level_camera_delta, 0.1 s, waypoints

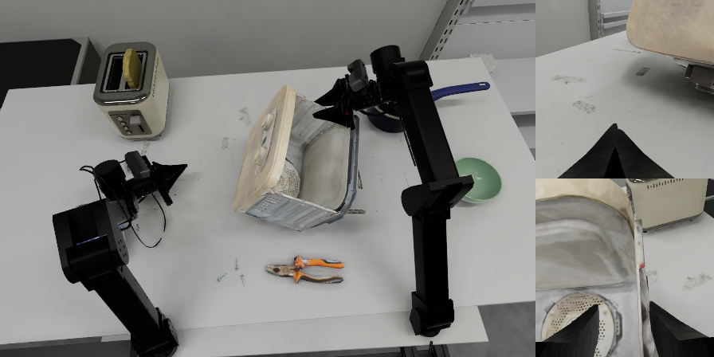R 108 636 525, -92 39 2, 9 18 98, 38. L -248 785 451, 82 14 55, 56 -1 -83, 0. Camera 857, -2 88 47, 100 2 0

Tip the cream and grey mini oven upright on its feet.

R513478503506499495501 L500499501500500501500
